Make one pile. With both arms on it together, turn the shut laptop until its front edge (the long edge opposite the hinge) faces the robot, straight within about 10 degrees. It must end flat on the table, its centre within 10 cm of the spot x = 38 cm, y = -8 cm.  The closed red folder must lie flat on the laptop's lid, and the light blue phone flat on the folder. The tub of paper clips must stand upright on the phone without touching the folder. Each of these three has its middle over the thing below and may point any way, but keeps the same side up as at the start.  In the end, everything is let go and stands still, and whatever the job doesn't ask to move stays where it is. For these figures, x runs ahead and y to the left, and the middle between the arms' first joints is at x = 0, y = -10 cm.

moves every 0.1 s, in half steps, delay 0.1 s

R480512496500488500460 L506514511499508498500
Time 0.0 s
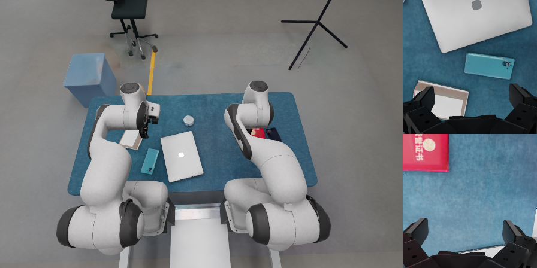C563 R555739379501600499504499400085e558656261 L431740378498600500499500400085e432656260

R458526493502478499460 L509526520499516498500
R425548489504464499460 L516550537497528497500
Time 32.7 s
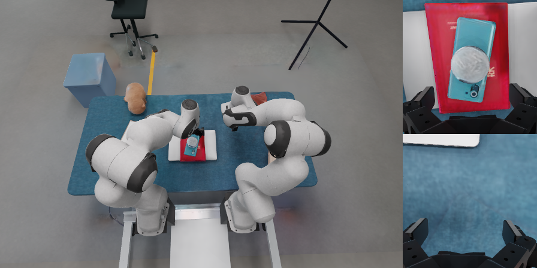C563 R550788414499600500495500600085e578655324 L487779386500600500600500498085e440648302

L498482488
L499498496
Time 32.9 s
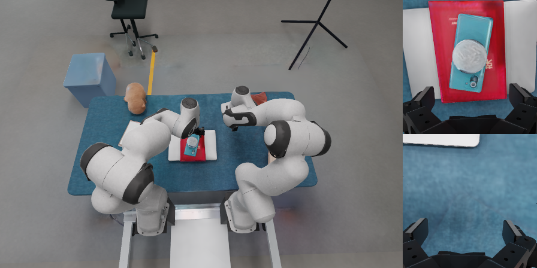C563 R550788414499600500495500600085e578655324 L487771383500600500600500498085e439648294

L500504500
hold
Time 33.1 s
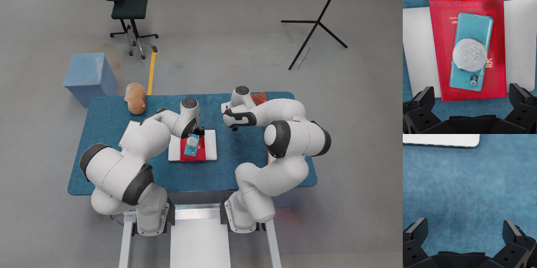C563 R550788414499600500495500600085e578655324 L487771383500600500600500498085e439648294

hold
hold
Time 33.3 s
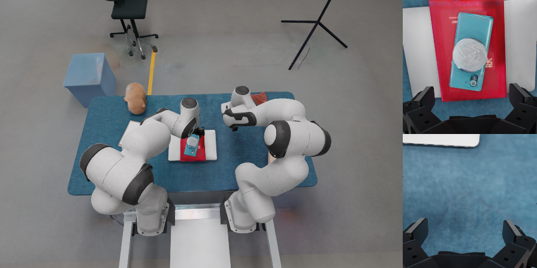C563 R550788414499600500495500600085e578655324 L487771383500600500600500498085e439648294

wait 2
L497518511
L499534521
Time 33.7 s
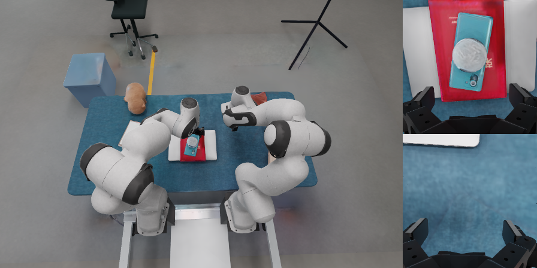C563 R550788414499600500495500600085e578655324 L487772383500600500600500498085e439648295

L497562530
L499576530
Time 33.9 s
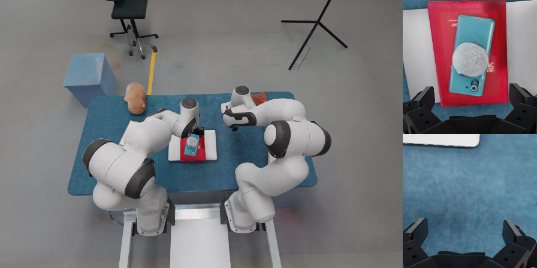C563 R550788414499600500495500600085e578655324 L486775385500600499600500498085e439648298

L501566521
L501546516
